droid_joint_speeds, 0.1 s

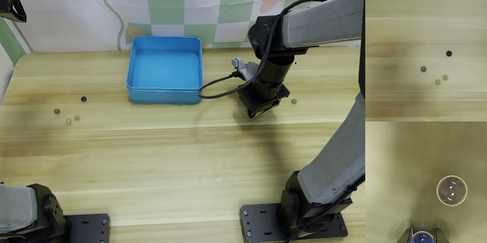R joints 5 98 52 -46 0 -15, 263 -208 14, -2 0 -100, 34 -94 0, 14. L joints 14 79 95 -82 6 12, 283 281 289, 41 0 -91, 1 -100 1, 92. Camera -87 6 548, 53 -5 -85, -6 -100 2

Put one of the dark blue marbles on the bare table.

[0.05, -0.12, 0.19, -0.25, 0.03, 0.04, 0.90, -0.02, 0.10, -0.45, 0.28, -0.05, 0.08, 0.13]
